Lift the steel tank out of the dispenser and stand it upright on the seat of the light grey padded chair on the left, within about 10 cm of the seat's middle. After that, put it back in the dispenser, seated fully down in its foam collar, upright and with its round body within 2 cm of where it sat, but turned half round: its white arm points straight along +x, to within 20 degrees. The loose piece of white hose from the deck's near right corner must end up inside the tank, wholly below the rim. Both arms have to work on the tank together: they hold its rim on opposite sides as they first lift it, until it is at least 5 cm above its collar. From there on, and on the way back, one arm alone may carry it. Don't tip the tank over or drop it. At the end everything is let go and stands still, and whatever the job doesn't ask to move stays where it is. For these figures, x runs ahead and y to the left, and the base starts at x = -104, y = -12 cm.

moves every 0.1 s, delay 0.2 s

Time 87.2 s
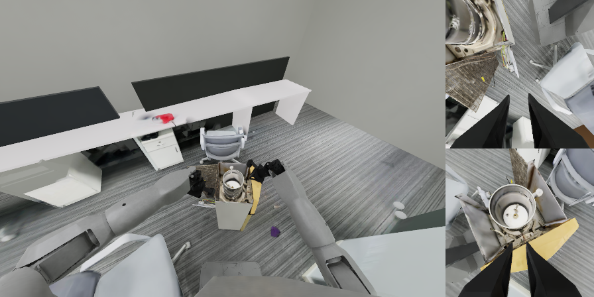C547 R543682350455585527551500586024e590650231 L461689323499600497466497406033e388617247 E500547

hold
hold
hold
hold
hold
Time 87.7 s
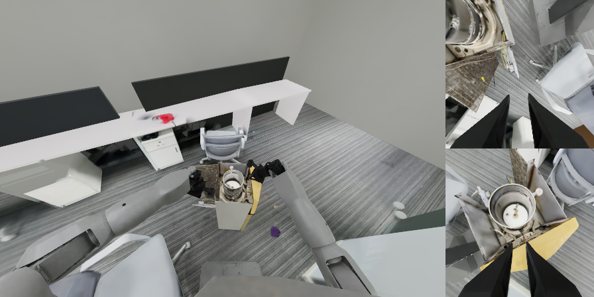C547 R543682350455585526551500586024e590650231 L461689323499600497466497406033e388617247 E500547

hold
hold
hold
hold
hold
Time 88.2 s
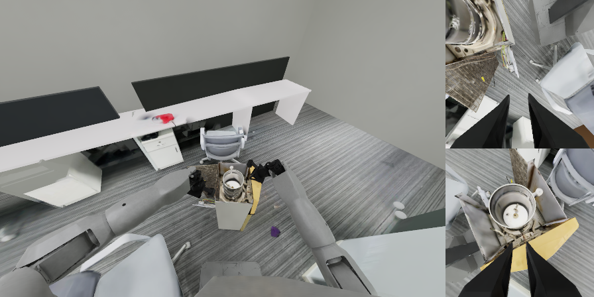C547 R543682350455585526551500586024e590650231 L461689323499600497466497406033e388617247 E500547

hold
hold
hold
hold
hold
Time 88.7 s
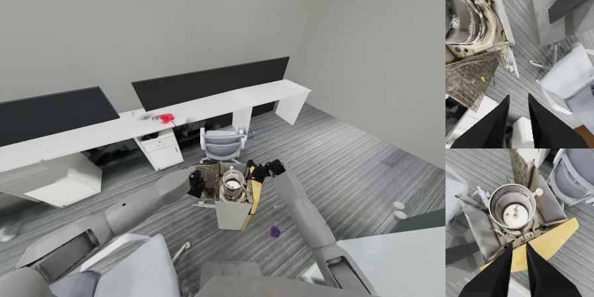C547 R543682350455585526551500586024e590650231 L461689323499600497466497406033e388617247 E500547

done
